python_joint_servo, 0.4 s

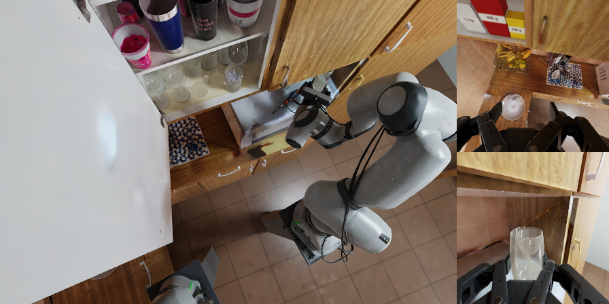R joints -67 40 36 -144 -159 95 157, 477 -652 442, 56 -81 -19, -82 -57 1, 56. L joints 13 -51 24 -154 4 130 29, 345 515 757, 49 -1 -87, 2 -100 2, 89. Camera 156 -5 1497, 22 -12 -97, -48 -88 0
right.servo_j([-1.165, 0.701, 0.627, -2.520, -2.780, 1.657, 2.748])
right.gripper.move(0.056)
left.servo_j([0.225, -0.895, 0.419, -2.696, 0.065, 2.275, 0.504])
left.gripper.move(0.089)

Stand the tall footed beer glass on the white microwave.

right.servo_j([-1.165, 0.700, 0.626, -2.523, -2.784, 1.651, 2.756])
right.gripper.move(0.080)
